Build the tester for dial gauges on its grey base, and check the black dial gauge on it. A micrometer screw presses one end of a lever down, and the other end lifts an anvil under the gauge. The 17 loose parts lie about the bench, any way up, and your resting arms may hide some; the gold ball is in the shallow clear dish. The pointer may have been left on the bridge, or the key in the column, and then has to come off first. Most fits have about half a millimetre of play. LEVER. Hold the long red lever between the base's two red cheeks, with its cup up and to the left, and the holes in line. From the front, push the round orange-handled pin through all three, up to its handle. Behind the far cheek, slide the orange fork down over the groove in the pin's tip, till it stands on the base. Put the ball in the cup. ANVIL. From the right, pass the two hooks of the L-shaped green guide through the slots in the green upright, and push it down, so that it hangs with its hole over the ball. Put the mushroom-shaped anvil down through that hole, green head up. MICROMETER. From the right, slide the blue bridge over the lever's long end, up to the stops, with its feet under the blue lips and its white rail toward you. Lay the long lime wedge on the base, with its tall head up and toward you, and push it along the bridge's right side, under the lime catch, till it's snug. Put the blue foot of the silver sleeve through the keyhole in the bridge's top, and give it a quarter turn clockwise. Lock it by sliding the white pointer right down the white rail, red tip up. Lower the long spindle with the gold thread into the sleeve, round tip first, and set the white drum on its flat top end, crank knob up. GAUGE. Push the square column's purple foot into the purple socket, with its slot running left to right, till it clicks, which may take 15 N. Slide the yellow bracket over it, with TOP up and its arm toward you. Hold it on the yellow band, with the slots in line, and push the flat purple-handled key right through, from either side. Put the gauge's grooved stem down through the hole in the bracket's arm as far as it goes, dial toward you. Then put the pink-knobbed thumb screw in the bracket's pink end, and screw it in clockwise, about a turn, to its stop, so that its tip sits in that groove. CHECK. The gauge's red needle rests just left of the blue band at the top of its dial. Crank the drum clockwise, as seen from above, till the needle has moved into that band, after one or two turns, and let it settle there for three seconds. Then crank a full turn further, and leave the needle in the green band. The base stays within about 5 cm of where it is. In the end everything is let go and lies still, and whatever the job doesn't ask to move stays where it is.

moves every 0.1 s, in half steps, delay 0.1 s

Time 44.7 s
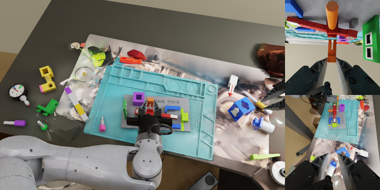C562 R593660325450586502506502600023e617580252 L508672340509532594400505507022e427638278

L500508502e495518476
L500514500e496524468
L495520497
L497518496
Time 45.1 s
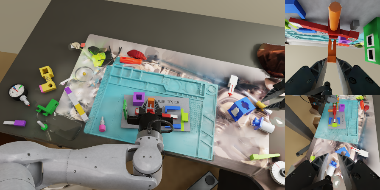C562 R593660325450586502506502600023e617580252 L508674340509533594400505507022e426640275

L500516498
L500516498e499516476
L499518496e498520470
L495520497
